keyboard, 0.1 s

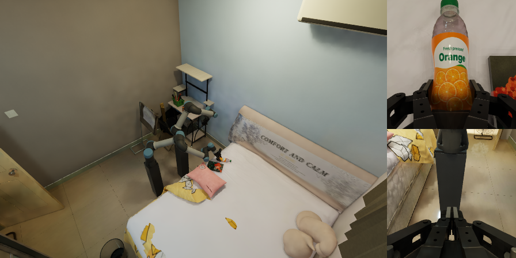R 115 1834 2088, -60 54 -60, -71 -1 70, 1. L 361 1993 1562, 53 83 -18, -32 0 -95, 48. Camera 2666, -1 67 74, 100 1 0

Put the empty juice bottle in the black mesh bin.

R> x1 L> a5 r16 x40
